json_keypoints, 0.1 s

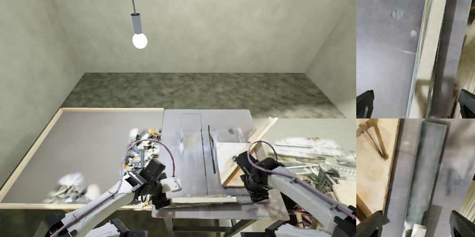R 181 -261 104, 7 -20 -98, -97 -23 -2, 64. L 166 114 104, 10 -48 -87, -97 -23 2, 83. Camera -84 65 869, 68 1 -73, 1 -100 -1
{"right": {"points": [172.8, -237.2, 221.4, 222.2, -251.6, 105.1, 140.5, -270.9, 103.1]}, "left": {"points": [154.4, 172.2, 208.2, 116.4, 102.6, 104.6, 216.2, 125.9, 103.0]}}

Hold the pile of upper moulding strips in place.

{"right": {"points": [173.8, -238.4, 204.1, 217.9, -257.0, 86.4, 134.8, -266.4, 86.4]}, "left": {"points": [154.7, 154.4, 193.6, 110.5, 86.0, 91.9, 211.9, 97.3, 91.3]}}
